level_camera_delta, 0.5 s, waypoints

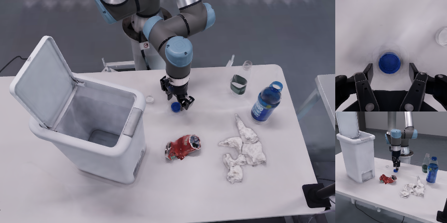R 35 918 536, 0 100 0, -71 0 71, 61. Camera 953, 0 88 48, 100 0 0

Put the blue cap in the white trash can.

R501520498500500500501
